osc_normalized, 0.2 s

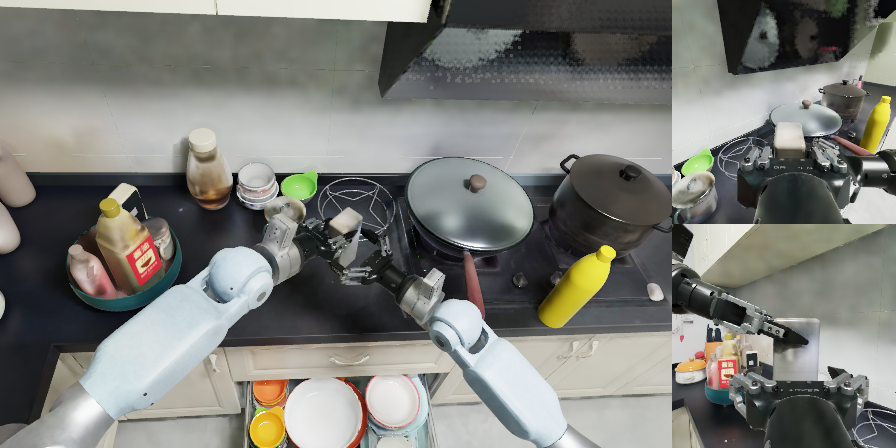R 599 -98 303, 71 71 0, 71 -71 0, 103. L 595 -110 352, 66 -65 -37, -70 -71 0, 41. Camera 1 2 1070, 64 -10 -76, -6 -100 7

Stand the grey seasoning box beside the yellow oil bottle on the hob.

[0.002, 0.000, 0.003, 0.000, 0.000, 0.000, -1.00, -0.001, -0.002, -0.003, 0.000, 0.000, 0.000, 1.00]
